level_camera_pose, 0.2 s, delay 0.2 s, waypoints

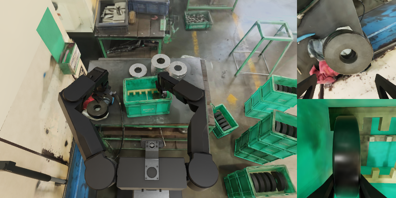R 102 1088 715, 3 100 -1, -99 3 -10, 31. L -315 1032 623, -19 97 -15, -37 -21 -91, 84. Camera 1245, 0 86 51, 100 0 0
R526772429503600499401503490031 L421758406481597485463479409084

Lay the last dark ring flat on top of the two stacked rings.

R526768429503600501400503491000 L421758406480597484463478410085
